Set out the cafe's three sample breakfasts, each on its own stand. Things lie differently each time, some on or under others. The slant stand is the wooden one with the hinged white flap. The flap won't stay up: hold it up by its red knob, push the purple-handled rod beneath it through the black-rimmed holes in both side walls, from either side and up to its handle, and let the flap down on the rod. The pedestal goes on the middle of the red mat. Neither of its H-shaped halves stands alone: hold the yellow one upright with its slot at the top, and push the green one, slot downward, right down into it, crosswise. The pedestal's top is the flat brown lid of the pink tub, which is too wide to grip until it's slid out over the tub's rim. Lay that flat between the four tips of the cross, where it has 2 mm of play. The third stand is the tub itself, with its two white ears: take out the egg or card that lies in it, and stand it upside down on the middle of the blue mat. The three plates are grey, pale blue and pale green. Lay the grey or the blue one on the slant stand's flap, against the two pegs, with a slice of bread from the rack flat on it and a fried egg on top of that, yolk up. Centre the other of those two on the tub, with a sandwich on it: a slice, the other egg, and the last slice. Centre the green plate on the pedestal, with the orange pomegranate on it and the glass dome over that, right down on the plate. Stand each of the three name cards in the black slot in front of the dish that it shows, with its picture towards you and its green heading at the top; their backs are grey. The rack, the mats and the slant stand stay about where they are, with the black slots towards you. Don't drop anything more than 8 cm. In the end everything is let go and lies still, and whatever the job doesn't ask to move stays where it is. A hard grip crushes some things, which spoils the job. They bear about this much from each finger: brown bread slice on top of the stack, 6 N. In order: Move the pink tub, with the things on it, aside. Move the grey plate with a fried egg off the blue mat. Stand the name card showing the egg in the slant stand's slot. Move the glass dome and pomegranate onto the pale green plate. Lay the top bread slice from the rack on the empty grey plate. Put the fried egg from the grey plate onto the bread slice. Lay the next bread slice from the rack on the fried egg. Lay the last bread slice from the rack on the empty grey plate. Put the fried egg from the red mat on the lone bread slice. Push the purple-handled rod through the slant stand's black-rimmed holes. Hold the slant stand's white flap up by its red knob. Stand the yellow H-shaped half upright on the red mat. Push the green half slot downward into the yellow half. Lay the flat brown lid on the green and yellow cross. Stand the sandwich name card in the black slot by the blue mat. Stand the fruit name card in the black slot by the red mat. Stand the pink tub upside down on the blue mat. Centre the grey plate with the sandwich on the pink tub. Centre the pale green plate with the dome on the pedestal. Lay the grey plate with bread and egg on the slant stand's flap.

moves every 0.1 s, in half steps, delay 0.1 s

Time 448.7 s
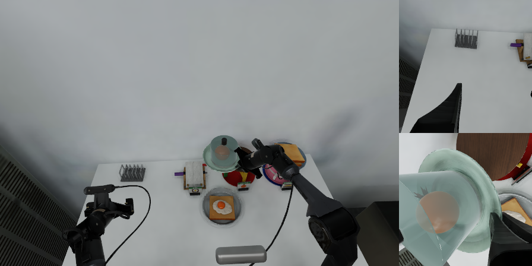C546 R540688384464586537562552440005 L424677338492570571599500510096

R552516531503522500495
R555526533503522500495
R552530531503518500495
R546534529502516501495
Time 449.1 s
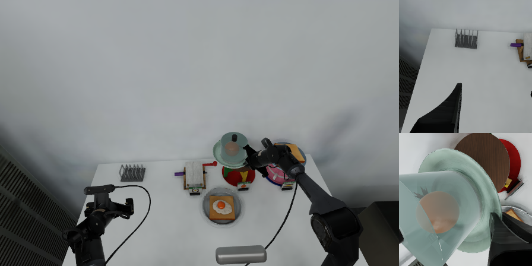C546 R549691388469585542553552434005 L424677338492570571599500510096

R531528522502512501495
R522530517502510501495
R516534515502508501495
R515536514500506500495
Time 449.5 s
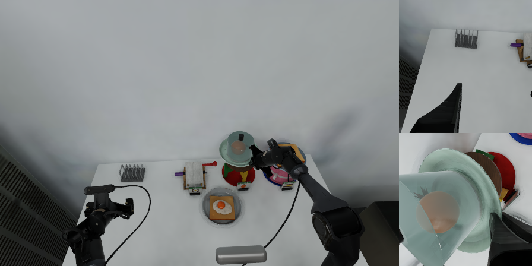C546 R555694391472584546549553431005 L424677338492570571599500510096

R513534513499506502495
R511530511
R510528510
R509526512500504500495
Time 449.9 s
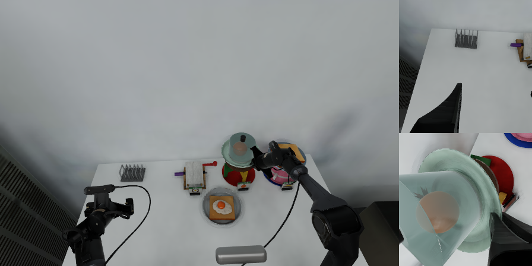C546 R557697392473585546547553429005 L424677338492570571599500510096

R507526511
R508526509
R507522508
R503518505
